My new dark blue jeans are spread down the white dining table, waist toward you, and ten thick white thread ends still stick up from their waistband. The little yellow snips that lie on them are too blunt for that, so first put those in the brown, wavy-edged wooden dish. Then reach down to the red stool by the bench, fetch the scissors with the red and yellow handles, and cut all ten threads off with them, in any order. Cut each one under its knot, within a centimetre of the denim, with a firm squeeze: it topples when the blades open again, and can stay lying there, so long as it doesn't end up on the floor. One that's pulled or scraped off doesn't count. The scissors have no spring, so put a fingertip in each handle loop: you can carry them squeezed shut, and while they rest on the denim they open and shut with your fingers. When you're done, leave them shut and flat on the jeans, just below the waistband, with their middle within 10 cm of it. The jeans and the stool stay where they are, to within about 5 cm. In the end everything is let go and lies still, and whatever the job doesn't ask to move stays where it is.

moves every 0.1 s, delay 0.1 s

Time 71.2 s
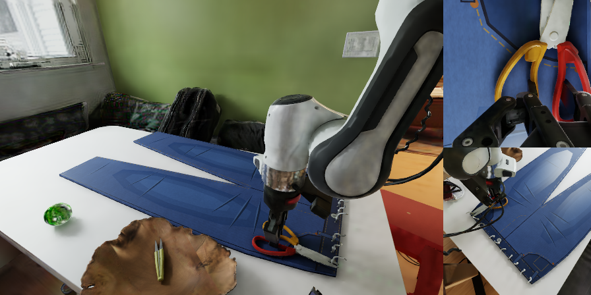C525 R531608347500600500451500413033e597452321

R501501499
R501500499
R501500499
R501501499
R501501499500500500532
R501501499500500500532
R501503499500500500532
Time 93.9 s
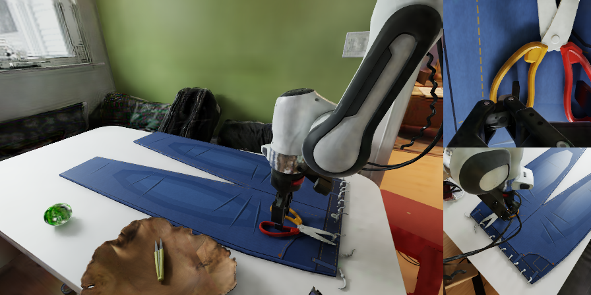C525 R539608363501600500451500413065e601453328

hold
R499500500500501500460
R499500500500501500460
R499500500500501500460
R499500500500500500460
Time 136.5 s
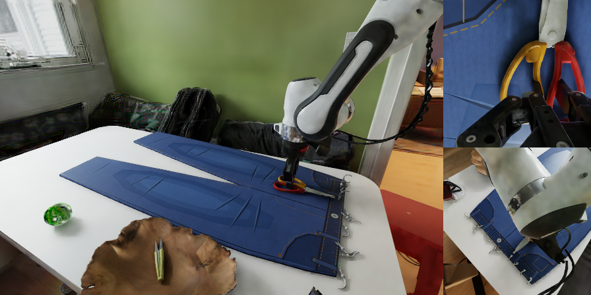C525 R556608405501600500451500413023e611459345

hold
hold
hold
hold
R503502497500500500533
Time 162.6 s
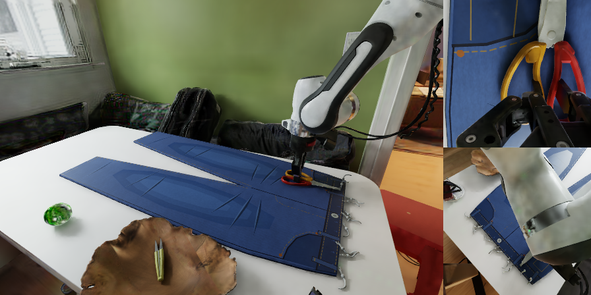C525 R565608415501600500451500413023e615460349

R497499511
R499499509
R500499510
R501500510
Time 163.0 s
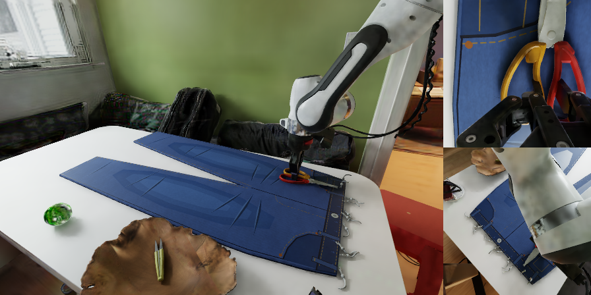C525 R565608418501600500450500413023e614461350

R502500511
R502500509
R501500506
R500500504
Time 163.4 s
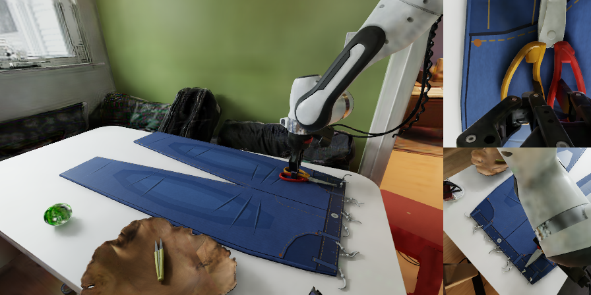C525 R565608420501600500449501414023e614462350

hold
hold
hold
hold
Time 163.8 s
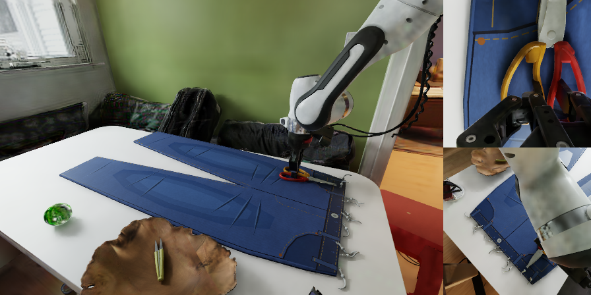C525 R565608421501600500451501413023e615463351

hold
R498500498
R498500498
R498500498
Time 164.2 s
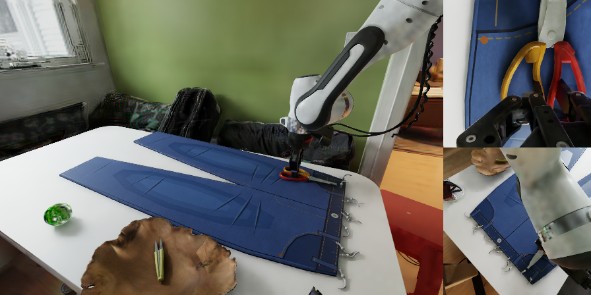C525 R566608421501600500451500413023e615463351

R498500498
R498500498
R498500498
R498500498
R502502496500501500533
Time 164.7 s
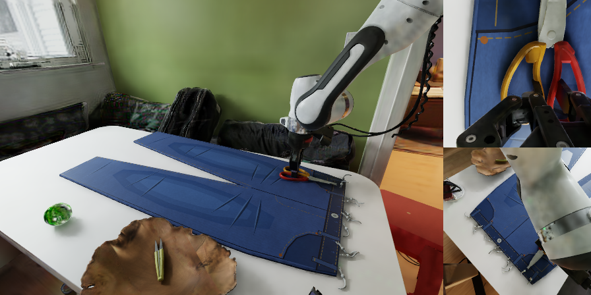C525 R565608421500600500452500413023e615463351

R506503495500501500533
R512503491500501500533
R517502489500501500524
R520500488501501501514
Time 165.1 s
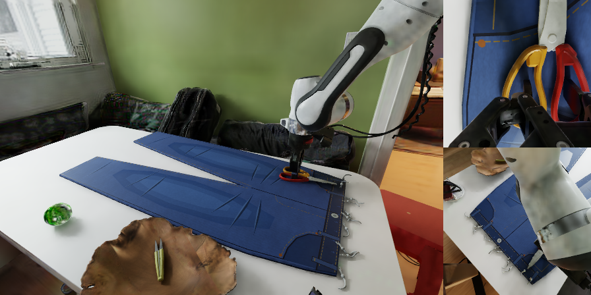C525 R567609420501600499451500413051e615463351

R522499486501500501505
R522498487
R522499486
R518499488
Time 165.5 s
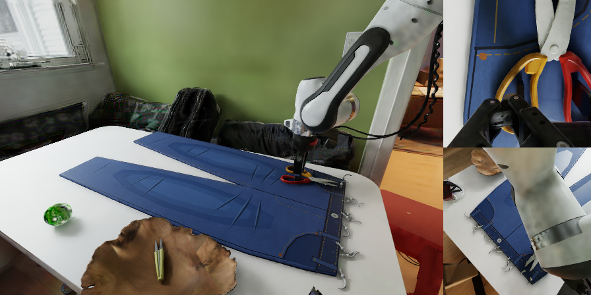C525 R569609419500600499452500412056e617462351

R515499490
R512499491
R511499492
R510499492
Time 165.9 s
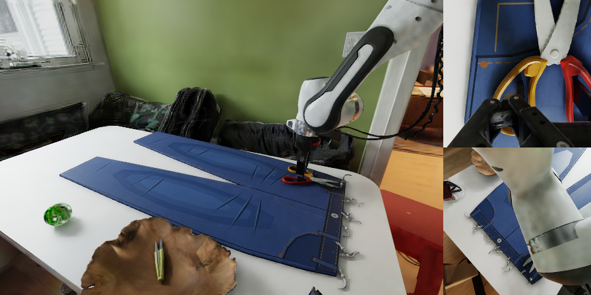C525 R571609418500600499452500412056e617461351

R510499492
R507499494
R502499498
R498500501
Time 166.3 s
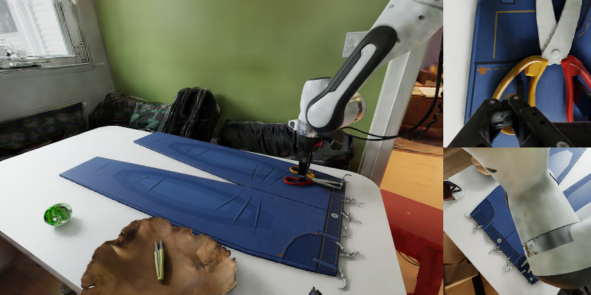C525 R572609417500600500452500413056e618460351

R495499502
R493499504
R491498505
R491497505500501500509
R491496505500501500509
R491496505500501500506
R492497505
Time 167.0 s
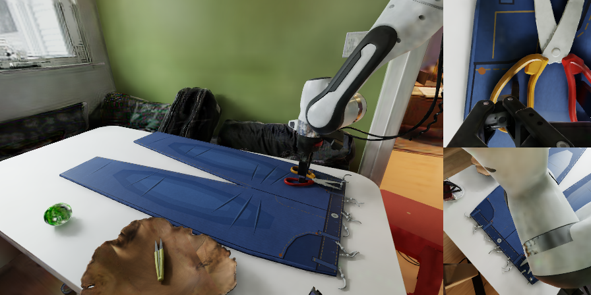C525 R572609416500600500452499412065e618460350

R492497506
R492497506
R493497505
R494499504
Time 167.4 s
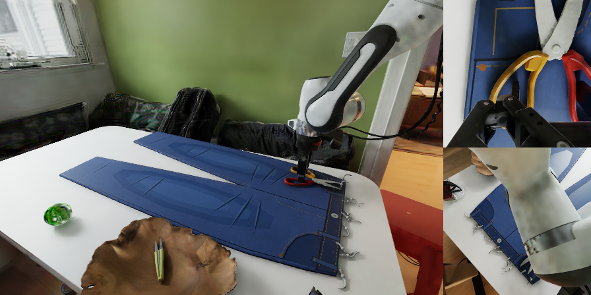C525 R571608417500600500452499412065e618460350

R497500502
R499502501
R501502501
R502501501
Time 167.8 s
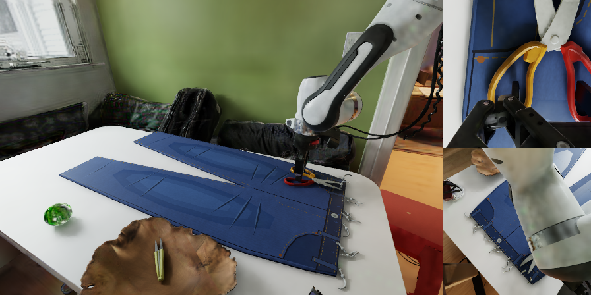C525 R569608418499600499452499413065e617460350

R502500501
R502499501
hold
hold
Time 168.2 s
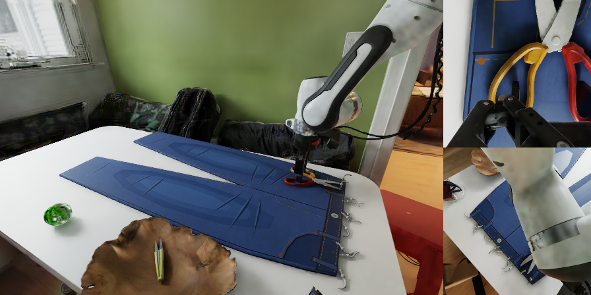C525 R570609418500600499451499413065e617461351

hold
R501498500
R501497500
R501497500
R500497499
R500497499500500500460
R500497499500500500460
R500497499500500500460
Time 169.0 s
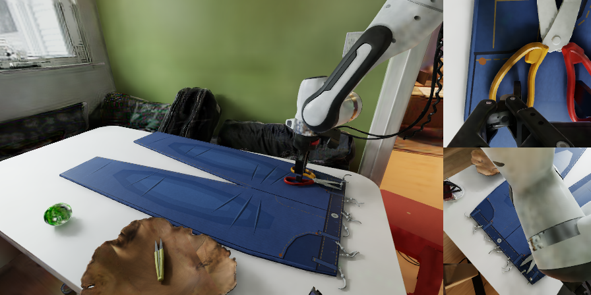C525 R570609418500600499451499413057e617461351

R501497499500500500460
R501498499500500499460
R501498498500500499468
R501499498500499499470
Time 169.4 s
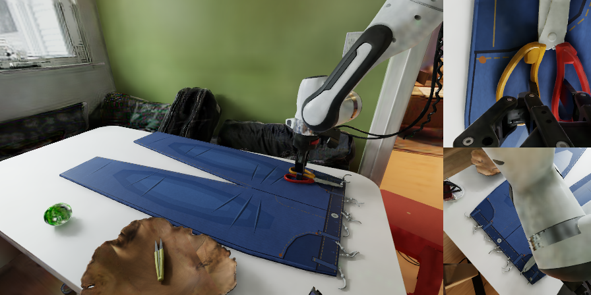C525 R570608418500600500451500413030e617461350

R502499499500499500470
R502499499500499500470
R502499499
R502499499
R502499499
R502499499
R502500499500499500532
R502501499500499500532
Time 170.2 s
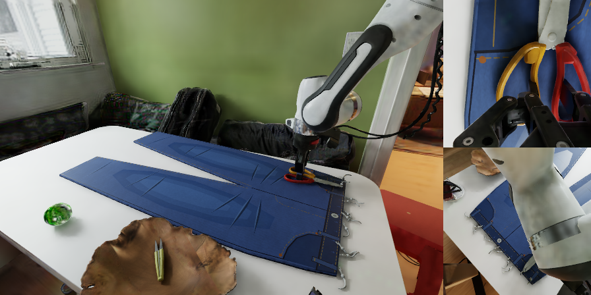C525 R570608418500600500451500413030e617460350

R502502499500500500532
R501504500500500500523
R499505501500500500513
R498505502
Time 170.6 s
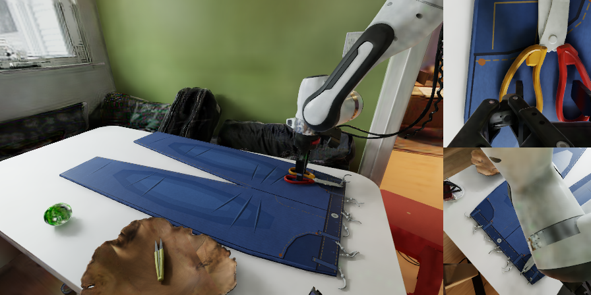C525 R570608417500600499451500413062e617460350

R498505502
R498505502
R498503503
R498501503
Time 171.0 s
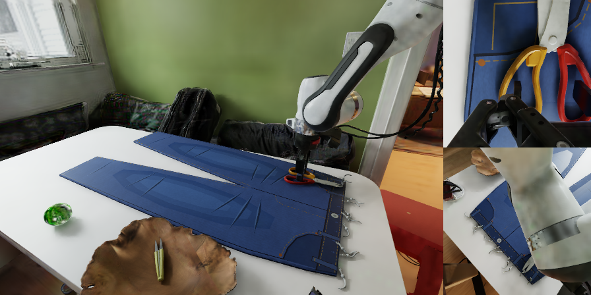C525 R570608417500600499451500413061e617460350

R498501503500500500492
R498501503500500500492
R498501503501500500485
R497501503501500500491
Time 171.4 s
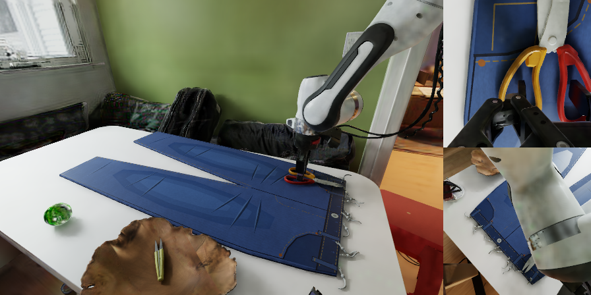C525 R570608417500600499451499413052e617460350

R497502503501500500485
R497502503501500500491
R497502503501500500488
R497502503501500500495
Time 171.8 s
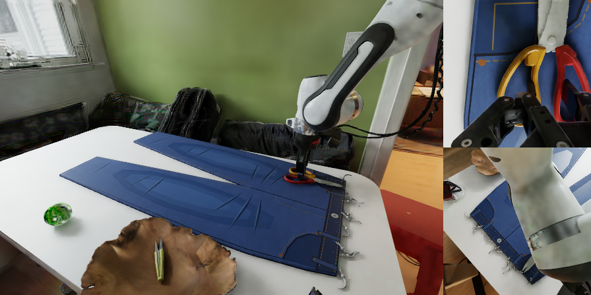C525 R570608417501600499451500413033e617460350

R498502503500500500494
R498502502
R499503502500500500493
R499503501
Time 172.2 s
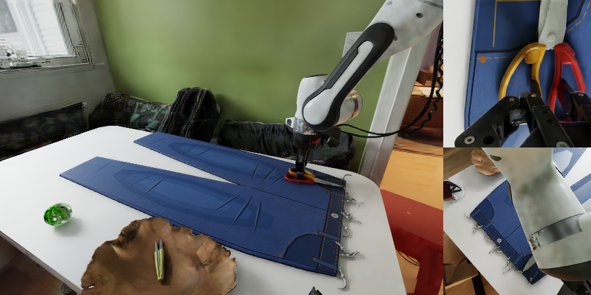C525 R570607418500600500451500413026e617460350

R500503501500500500474
R500503501500500500476
R500503501500500500477
R500503500500500500477
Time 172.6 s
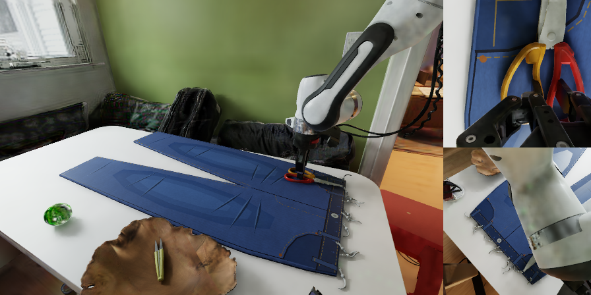C525 R570607418500600500451500413023e617460350

R500503500
R500503500
R500503500
R500503500
R500503500
R500503500
R498500505
R495496509
R497496515
R499497518
R501497518
R502497514
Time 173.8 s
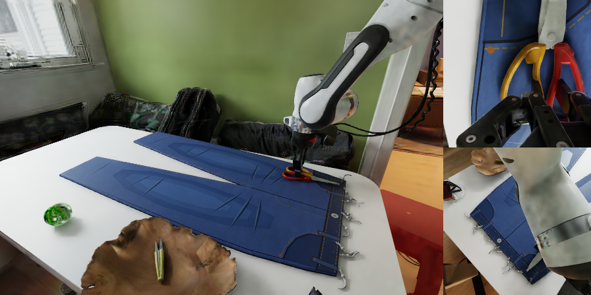C525 R569607422500600500451501413023e616462351

R503497512
R505498510
R506498510
R507499510
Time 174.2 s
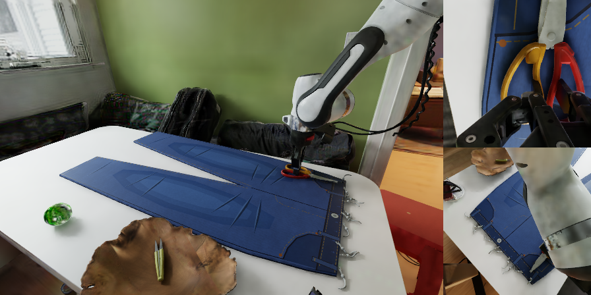C525 R569607425501600501450501413023e616463352

R507499510
R507499507
R506499504
R505499502
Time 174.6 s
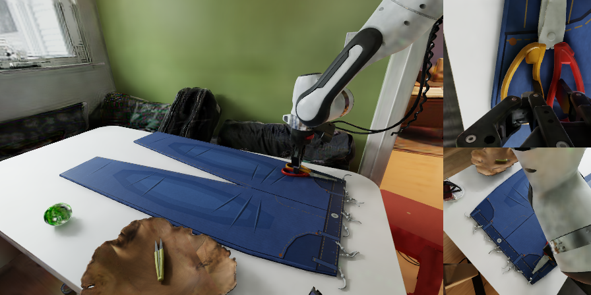C525 R569607428501600501449501414023e616464353

R504499500499497501490
R504499500499497501490
R504499500499497501490
R504499500
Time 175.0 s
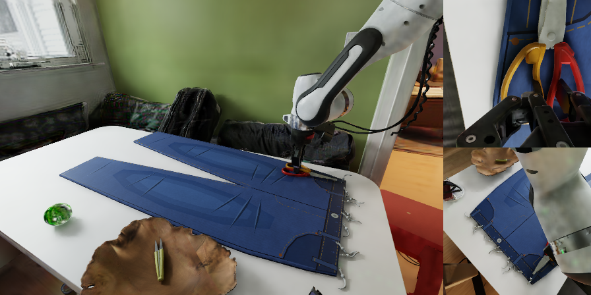C525 R570607428501600501450501413023e617464353

R503499499
R502499499
R502499498
R501499498
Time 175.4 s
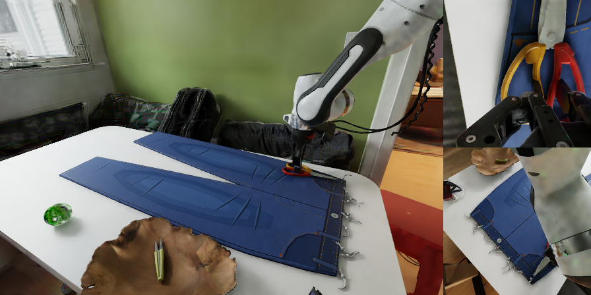C525 R571607429501600501451501413023e617464354

R500499497
R499499497
R498499496
R498499496
R498498496
R498497496
R498500496
R498502497
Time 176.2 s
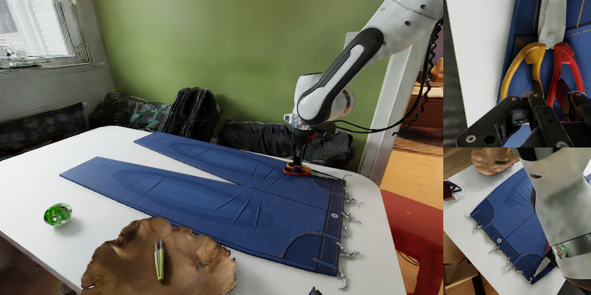C525 R571607429500600501452501413023e618464354

R499502497
R499502497
R499502497
R499501497
R499501497
R499501497
R499501497
R499501497
R499501497
R499501497
R499500497
R499498497
R499500497
R499501497
R499501497
R499501497
R499501497
R499501497
R499501497
R499501497
R499501497
R499501497
R502503495499501500533
R506505494499501500533
R511505490499501500533
R516503492500500500523
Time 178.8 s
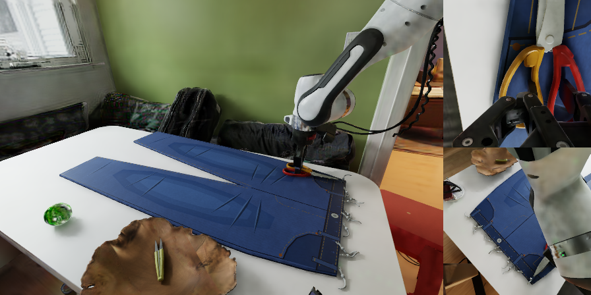C525 R571608427500600499451499413037e618464354

R520500494501500500514
R524499494
R500500500500500500500
hold
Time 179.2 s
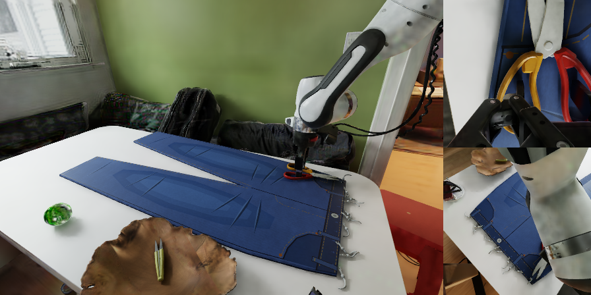C525 R572609425500600498452498412056e618464354

R493500504
R494500504
R498498504501501500500
R503496505503502500500
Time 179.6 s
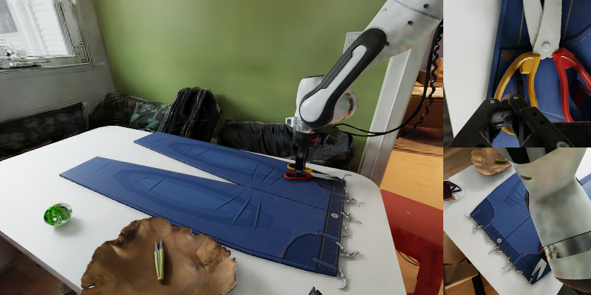C525 R572609424500600498452498412056e618464354

R509497505503502500500
R515497504503502500500
R519497504503502500500
R522498503503502500500
R519498503
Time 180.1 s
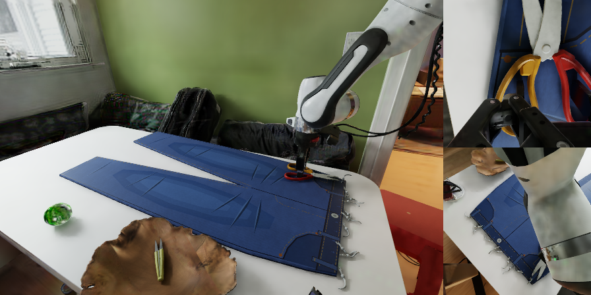C525 R573609424500600498451498413056e619463354

R516499504
R512499504
R511499504
R510499504
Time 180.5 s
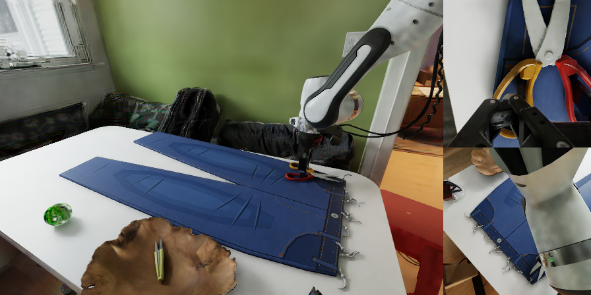C525 R575609424500600498451498413056e620463353

R510499504
R507499506
R505500507
R503500508
R501499509
R498499511
R496498512
R496497512502500499509
R497497512502500499509
R497496512502500499506
R498496511
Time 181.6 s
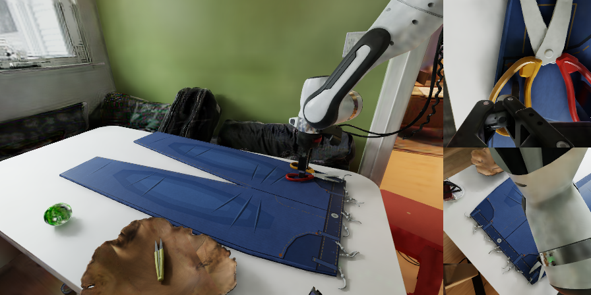C525 R574609424499600499451498413065e620463354

R498496511
R498495511
R498495511
R499496510
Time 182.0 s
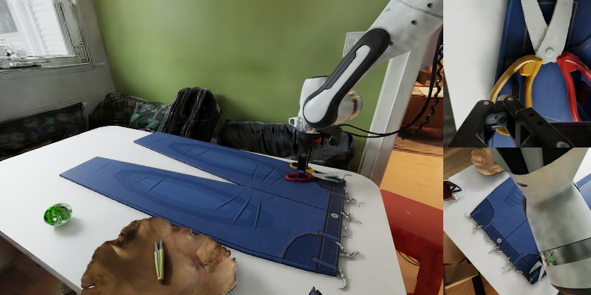C525 R574609425499600499451499413065e619463354

R501498508
R502499505
R502501503
hold
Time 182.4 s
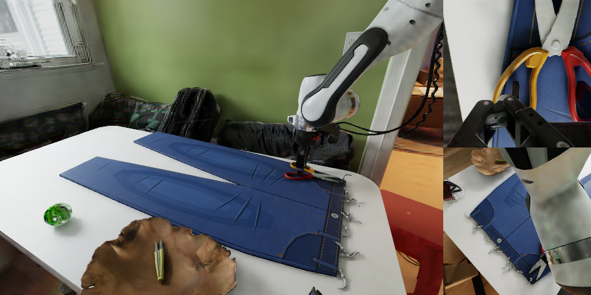C525 R574608427500600500451500413065e619463354

hold
hold
hold
hold
R504499497500501500491
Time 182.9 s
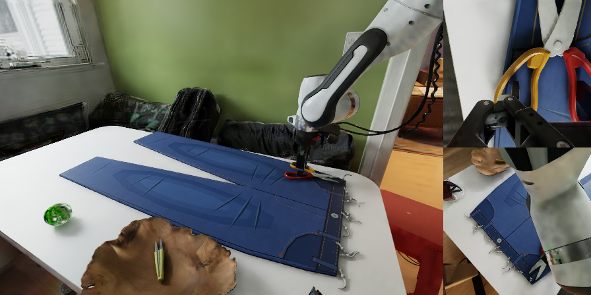C525 R574608427500600500451500413065e619463354

R507498496500501500491
R511499493500500500494
R515499490
R516499488
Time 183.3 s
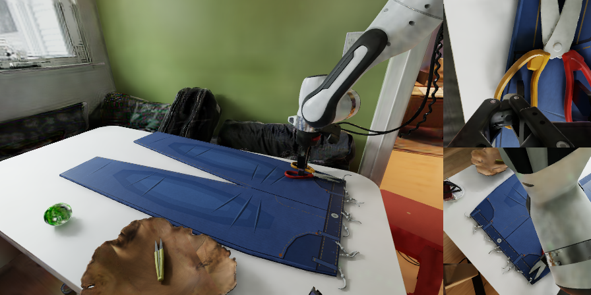C525 R575609427501600500451500413056e619463354

R516497489
R514498489
R512498490
R510498491
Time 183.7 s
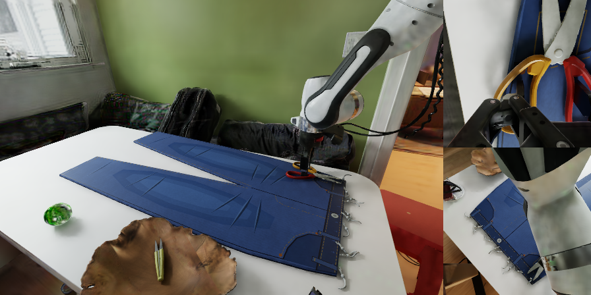C525 R577609426501600500450500413056e619463353

R508498492
R508498493
R507498493
R502499496
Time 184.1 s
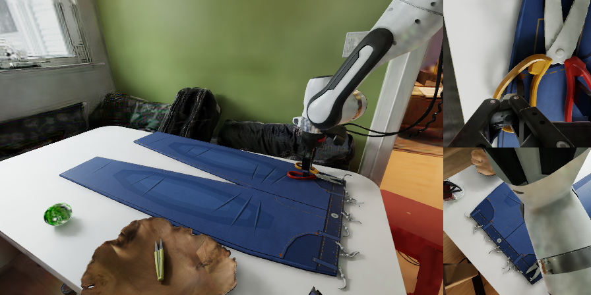C525 R579609424501600500450500413056e620462353

R496499500
R491500503
R488499505
R485499506
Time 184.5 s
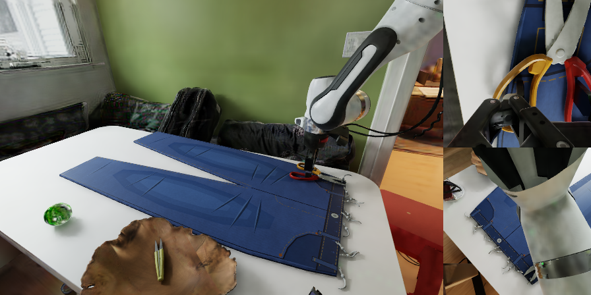C525 R580609424501600500451501413056e620461353

R484498507
R485497508500500501509
R487497508500500500509
R489497508500501500506
